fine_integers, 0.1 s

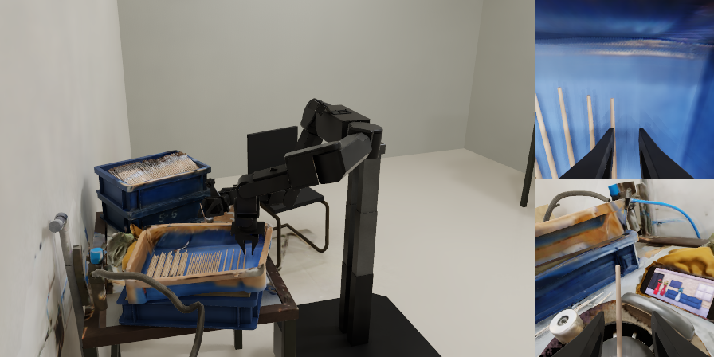R 658 21 135, 73 67 -14, 62 -74 -25, 37. L 577 380 153, -4 -11 -99, -96 29 0, 20. Base. Camera 938 1833 942, -26 -90 -34, -96 28 0
65755,2107,13537,-19303,-4723,-15245,3681,57676,37981,15336,18088,-24442,1035,1974,0,0,0

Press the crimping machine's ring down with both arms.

65810,2089,13519,-19299,-4709,-15257,3800,58125,37520,16209,18054,-24572,1256,2000,0,0,-4
